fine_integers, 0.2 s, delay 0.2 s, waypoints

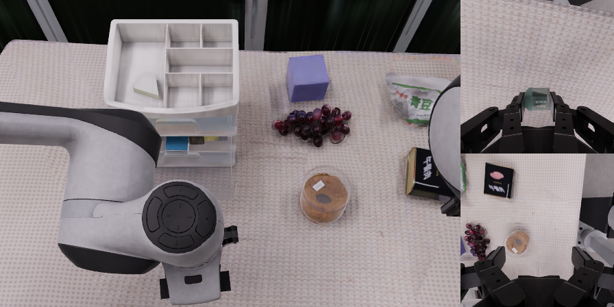R 331 -248 306, 0 2 -100, -100 1 0, 85. L 300 72 82, 20 3 -98, -14 99 0, 31. Camera 93 11 818, 45 1 -89, 2 -100 0
33058,-24766,30584,-22005,22213,149,8497,30045,7197,8201,-2087,29318,177,3145

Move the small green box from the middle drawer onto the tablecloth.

33060,-24767,30586,-22005,22213,148,8499,29255,6779,4801,-2046,29360,259,5
